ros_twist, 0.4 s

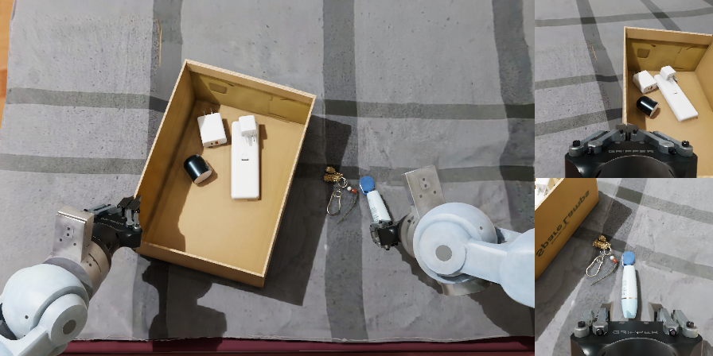R 437 -155 68, 33 9 -94, 28 -96 1, 47. L 468 234 107, 67 -23 -71, -29 -96 3, 3. Camera 115 40 1234, 32 0 -95, -1 -100 0

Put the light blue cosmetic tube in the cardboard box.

right_twist: {linear: {x: 0.001, y: -0.001, z: -0.002}, angular: {x: 0.00, y: 0.00, z: 0.00}}
right_gripper: {position: 0.048}
left_twist: {linear: {x: 0.000, y: 0.000, z: 0.000}, angular: {x: 0.00, y: 0.00, z: 0.00}}
left_gripper: {position: 0.000}
